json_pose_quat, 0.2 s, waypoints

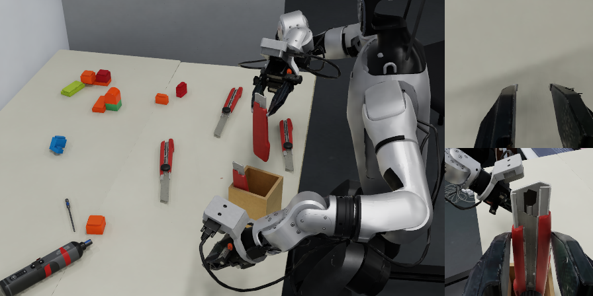R 211 114 254, 23 91 -35, 97 -25 -3, 26. L 259 322 75, 71 -18 -68, -24 -97 1, 23. Camera 87 1010 819, 17 -79 -59, -98 -21 0
{"right": {"position": [0.211, 0.114, 0.254], "rotation": [0.358, -0.655, -0.495, -0.444], "gripper": 0.026}, "left": {"position": [0.259, 0.322, 0.075], "rotation": [0.052, 0.911, -0.109, 0.394], "gripper": 0.023}}

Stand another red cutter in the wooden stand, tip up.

{"right": {"position": [0.209, 0.136, 0.240], "rotation": [0.353, -0.665, -0.494, -0.434], "gripper": 0.009}, "left": {"position": [0.259, 0.321, 0.075], "gripper": 0.024}}
